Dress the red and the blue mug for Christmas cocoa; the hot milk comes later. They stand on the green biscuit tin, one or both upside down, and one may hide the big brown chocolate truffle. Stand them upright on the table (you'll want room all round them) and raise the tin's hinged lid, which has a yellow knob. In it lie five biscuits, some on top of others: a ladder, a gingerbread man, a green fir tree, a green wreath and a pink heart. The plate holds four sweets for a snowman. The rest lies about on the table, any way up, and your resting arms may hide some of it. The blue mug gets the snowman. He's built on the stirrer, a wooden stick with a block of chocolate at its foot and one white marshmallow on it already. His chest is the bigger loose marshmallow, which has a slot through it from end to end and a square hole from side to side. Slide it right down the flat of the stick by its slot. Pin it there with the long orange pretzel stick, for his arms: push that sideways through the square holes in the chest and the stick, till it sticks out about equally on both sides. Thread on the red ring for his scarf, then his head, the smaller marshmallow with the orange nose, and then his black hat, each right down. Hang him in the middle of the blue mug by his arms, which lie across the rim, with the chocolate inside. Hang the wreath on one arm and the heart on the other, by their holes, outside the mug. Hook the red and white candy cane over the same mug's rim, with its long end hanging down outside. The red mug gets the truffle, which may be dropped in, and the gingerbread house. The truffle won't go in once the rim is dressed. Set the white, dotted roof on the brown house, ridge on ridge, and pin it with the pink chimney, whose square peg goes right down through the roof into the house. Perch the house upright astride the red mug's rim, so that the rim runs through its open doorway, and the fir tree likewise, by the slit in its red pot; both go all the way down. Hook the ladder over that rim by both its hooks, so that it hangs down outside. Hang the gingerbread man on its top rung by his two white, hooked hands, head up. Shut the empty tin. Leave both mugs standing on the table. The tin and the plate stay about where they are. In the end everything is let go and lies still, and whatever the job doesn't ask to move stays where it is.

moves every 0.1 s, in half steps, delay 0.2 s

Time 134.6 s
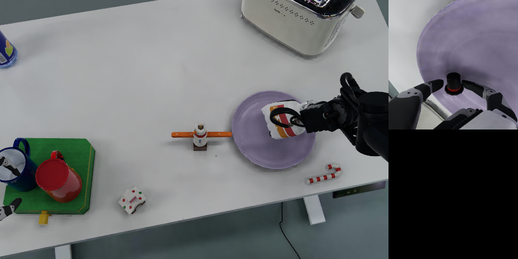C568 R557733347539583540414548485024e579635286 L414692296562578506501492600045e386632203

R502504500498500500487
R500504498500500500487
R501504496500500500487
R501504496
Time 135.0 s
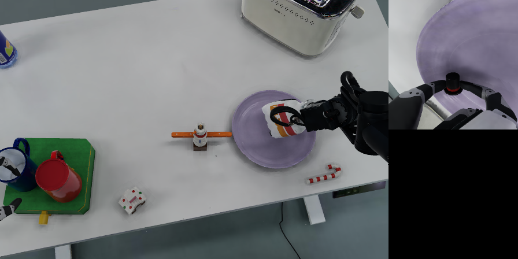C568 R557733347539583540414548484018e579636286 L414692296562578506501492600045e386632203

R501504496
R501504496
R501504496
R501504496
R501504496
R501504496
R501504496
R501504496
R501502496
R501502496
R501504496
R501478496
R501452496
R487432493496510509490
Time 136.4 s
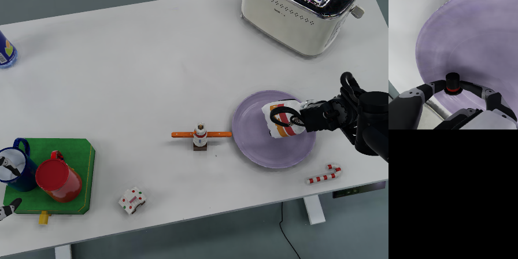C568 R557733347539583540414548484018e580635286 L414692296562578506501492600045e386632203

R472430484491520517490
R463444472488522522490
R461458470487524524490
R463468470483526523490
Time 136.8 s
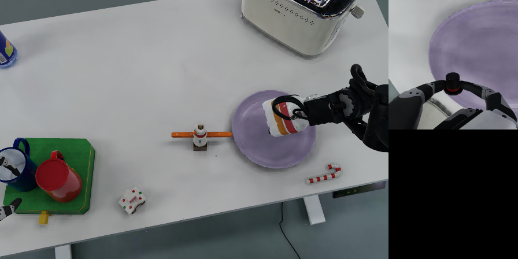C568 R554723342536588531409541489018e583627285 L414692296562578506501492600045e386632203

R462468474483526523490
R461470478483526523490
R463474479483524523490
R465476483483524523490
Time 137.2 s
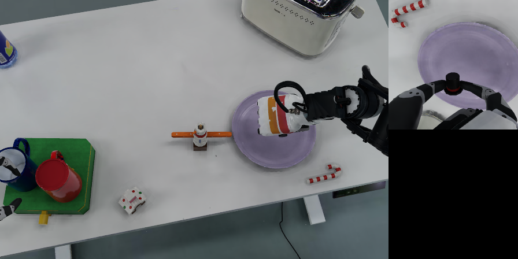C568 R546717335525596512403525502018e587624283 L414692296562578506501492600045e386632203

R467480483481526523490
R466482485479526522490
R466482487480524520490
R467482490480524520490
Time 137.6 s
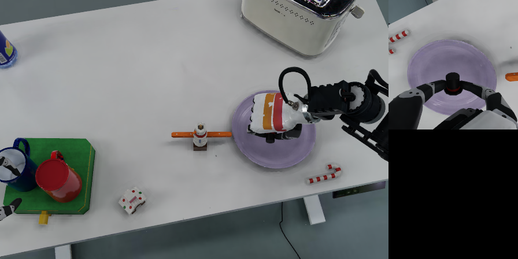C568 R538713330509599495402510518018e590625282 L414692296562578506501492600045e386632203

R469482492480524520490
R471484492480524520490
R471484494479524522490
R470484496477524522490
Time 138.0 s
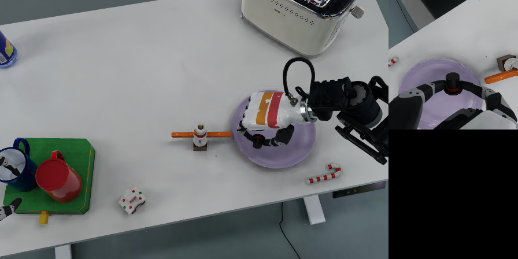C568 R531711326492597478406500533018e591627281 L414692296562578506501492600046e386632203

R472486497478522520490
R472484499478522520490
R470486498478522520490
R471486501478522520490
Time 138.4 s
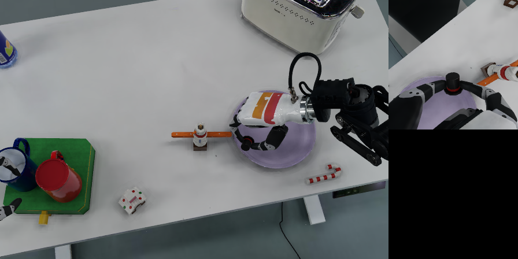C568 R525708324473589465413493549018e593630281 L414692296562578506501492600046e386632203

R471488501475520522490
R473488505475520522490e509536496
R471486504475520522490e509538496
R472486507475522522490
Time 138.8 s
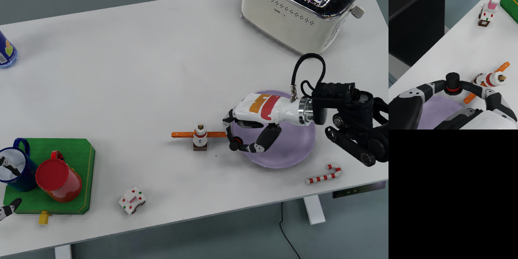C568 R518705323454576455423490563018e593635281 L414692296562578506501492600046e386632203

R474488507475520522490
R475488511475518522490
R475488513475518522490
R475488515475518522490e497542495
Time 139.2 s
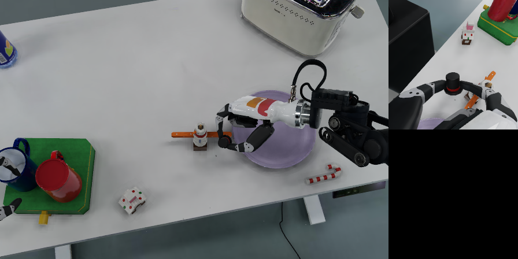C568 R513702324436558450434491575018e594642280 L414692296562578506501492600046e386632203

R476492518475518522490e495546493
R477492526475520524490
R478494528475520524490
R480496529477516522490
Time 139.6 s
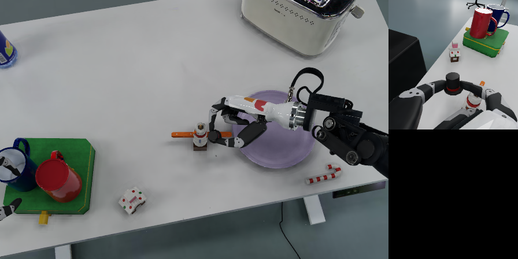C568 R507700326422537450445496583018e593649280 L414692296562578506501492600046e386632203

R485498526482512519490
R485496524487512516490
R491498515493508507490e493524495
R496506511495504503490e493524493
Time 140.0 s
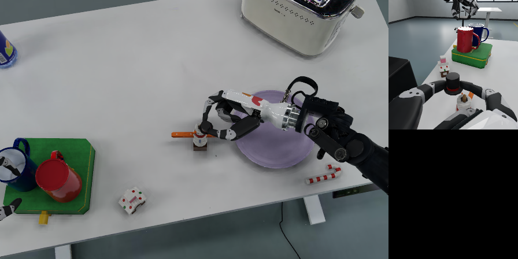C568 R504699331412517455454502589018e589656280 L414692296562578506501492600046e386632203

R497506514495504507490
R496510511495506507490
R494510511495506505490
R495510513495504505490
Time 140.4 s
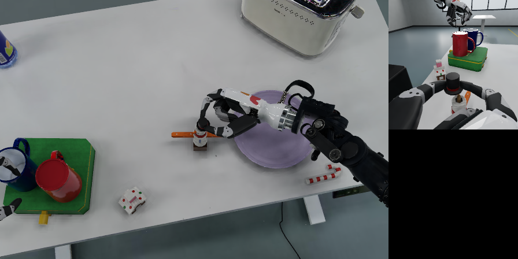C568 R502700333410510457457504590018e586661279 L414692296562578506501492600046e386632203

R496506511495504505490
R498502508
R499498504
R501498504
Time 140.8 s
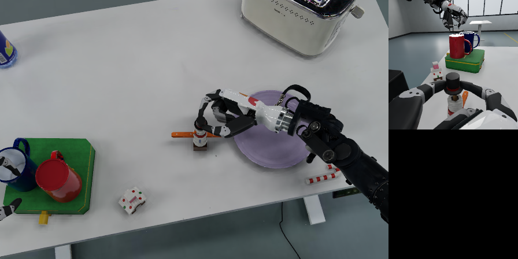C568 R501702334409505459459506591018e583664279 L414692296562578506501492600046e386632203

R501498504
R503498507
R503498507
R501498504
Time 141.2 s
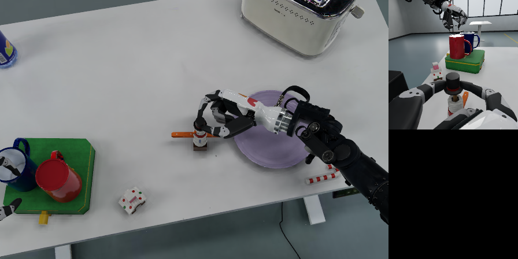C568 R501702334409505459459506591018e583664279 L414692296562578506501492600046e386632203

hold
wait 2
R500502500502504502490
R500506498503506505490
R501514494
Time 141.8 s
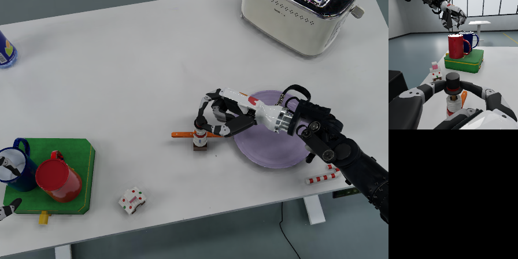C568 R501702335409506460460505592018e583664279 L414692296562578506501492600046e386632203

R500516498
R498512498
R496512497
R496516497
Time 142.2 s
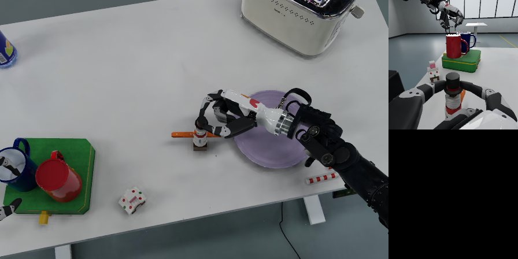C568 R502704335408504462462504593018e583666278 L414692296562578506501492600046e386632203

R497512495e498518489
R499510496e502518488
R498506500
R498508498
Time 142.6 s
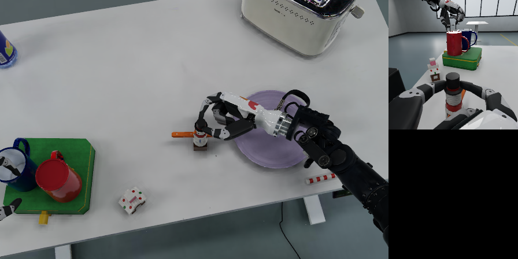C568 R502706335408505462462504592018e582667277 L414692296562578506501492600046e386632203

R498504498
R498502498500500500522
R496502497500500500522
R496500497500500500517
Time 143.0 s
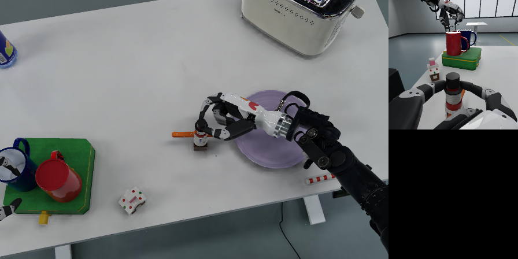C568 R502706335408504462462504592018e581669277 L414692296562578506501492600046e386632203

R498502500500502500505
R500500500
hold
hold
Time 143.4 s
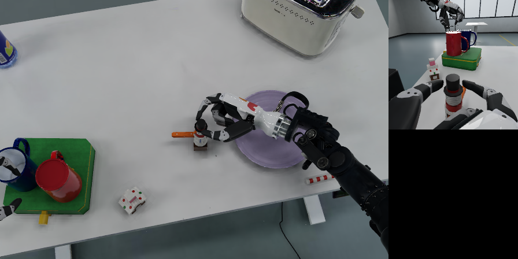C568 R501707334408504462462504593027e581669276 L414692296562578506501492600046e386632203

hold
hold
hold
hold
R511492504500500500507 L493482503503486494509
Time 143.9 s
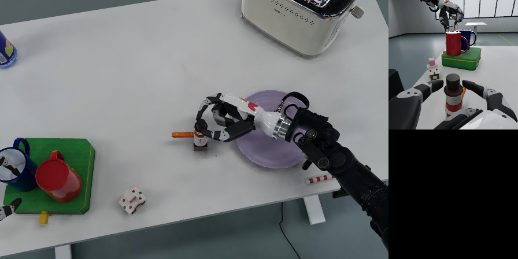C568 R501706334407504462463504593027e582668276 L414692296562578506501492600046e386632202

R521482508500500500507 L487466504504472489509
R535466517501500496506 L484468501505466487506
R545450521501502494505 L482476500505466487500
R531462516 L488488498503480493500
R519484506505504487506 L491496496501484494511
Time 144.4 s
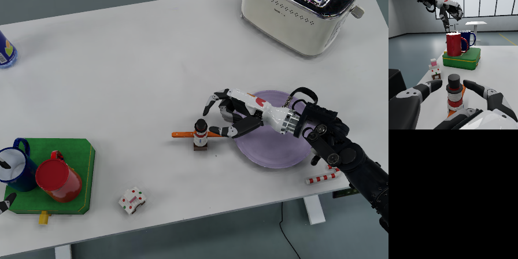C568 R507702336407506463463505593031e586666276 L411686297566572521481489598050e387629199

R515498499507508477506 L490498500502480490511
R520496500509512473507e552476482 L488502500504476489511
R517500497508512471506e545478480 L487506502504472489508
R515502497508512471507 L488510500502472488508
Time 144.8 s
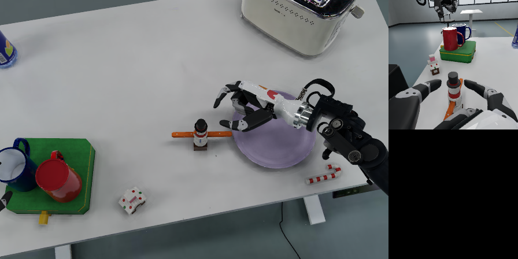C568 R511700338407518468469506595034e594660275 L409684298566567533466488593058e387627196

R515502497508510471506 L490512500503472486507
R517500497508510471505 L490516500502474488512
R517502497508512469500 L494518501502476488511
R515502497510512469506 L491524502503472486507
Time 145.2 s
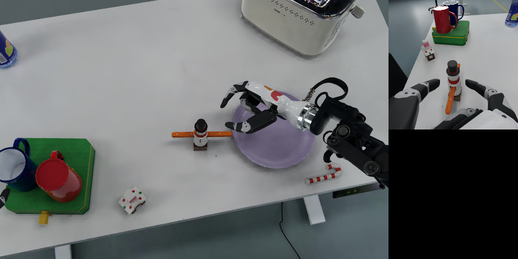C568 R515701338411539478479507598038e602655273 L405685298563560549447488584065e387628196

R513502496510510471506 L489532502505468485500
R513502496507510473509 L494536501503472484510
R511500496507510473508 L498536500503478486510
R509500498507508477506 L493570482495476485508
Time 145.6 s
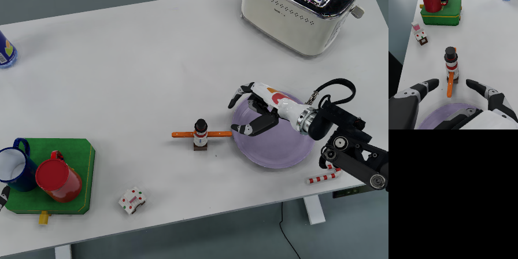C568 R518702338420559489490505599041e604650272 L402687300556552564429490570072e386634198

R504500499505504483500 L491596474489474482505
R504500499505504487500 L495576483495478485500
R502500498502502492500 L500544492498486489500
R500500498501500494500 L502532498500490492510
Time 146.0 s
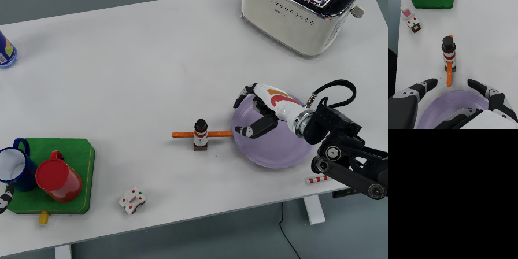C568 R521702338429571496496502600045e604647273 L400695300549547573419494558078e388652193

L499520504501492496510e522550492
R498500500503502496500 L501520504501492494507
Re495482507 L504524501499494494500
R496500497501500496500e494480509 L502516502499494496500
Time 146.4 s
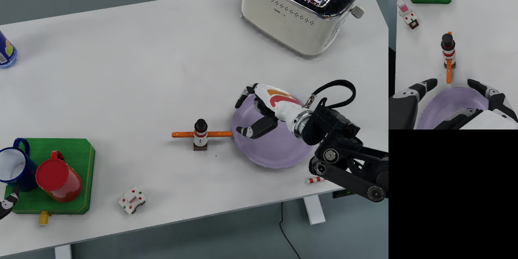C568 R521702338432573498498501600045e604645274 L400700300545545577415497552084e392662191

L499510504e522538492
R500498500 L501510506502496498500e529546487
R502502500501500496500 L504526499499494494500
L504516499
